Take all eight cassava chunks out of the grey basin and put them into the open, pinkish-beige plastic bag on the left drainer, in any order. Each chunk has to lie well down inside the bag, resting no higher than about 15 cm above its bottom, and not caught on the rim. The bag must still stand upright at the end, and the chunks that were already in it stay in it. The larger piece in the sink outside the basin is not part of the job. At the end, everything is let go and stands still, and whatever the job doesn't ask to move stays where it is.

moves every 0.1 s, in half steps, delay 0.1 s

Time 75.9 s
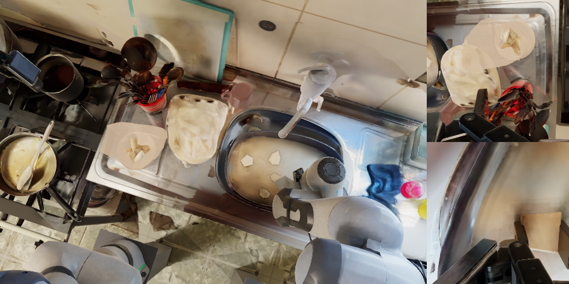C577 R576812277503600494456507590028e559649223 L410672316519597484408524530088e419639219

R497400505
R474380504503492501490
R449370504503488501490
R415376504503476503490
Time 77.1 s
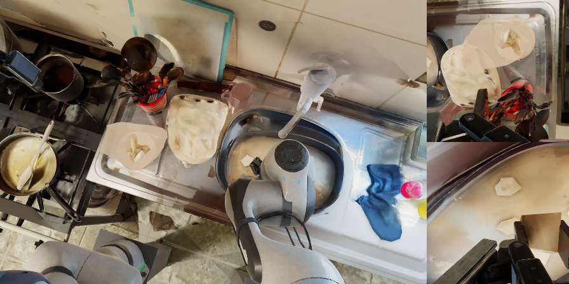C577 R537768281500600498424501565028e539639183 L410672316519597484408524530088e419639219

R370406553503456510490
R369406555503456510490
R367408556503458510490
R365408557501458510490
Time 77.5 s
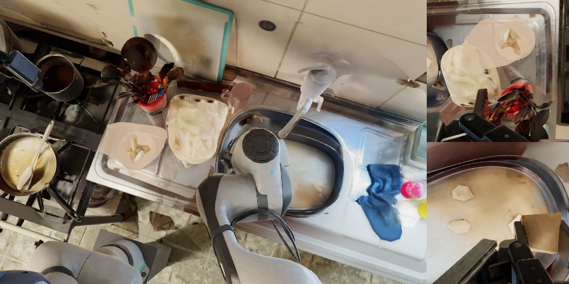C577 R518755286497600500412498547028e538639179 L410672316519597484408524530088e419639219

R363408557501458510490
R362412560499458511490
R359418565499456511490
R368446566497462511490
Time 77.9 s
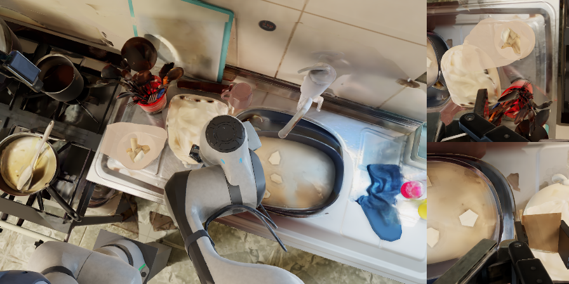C577 R499740290495600502404495527028e537639180 L410672316519597484408524530088e419639219

R378472565497466509490
R386492564495470510490
R414502558494478508490
R416512559494478506490
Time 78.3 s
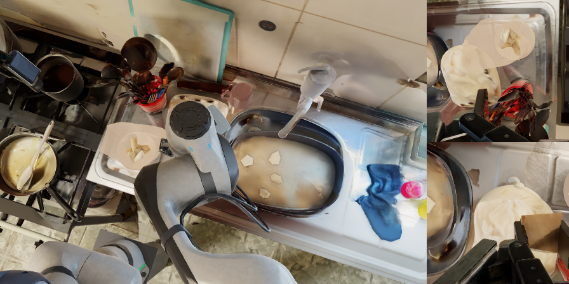C577 R483735295491600502401491512028e536639187 L410672316519597484408524530088e419639219

R414516559496476506490
R406522560497474505490
R422520557499478504490
R419528560501482504490
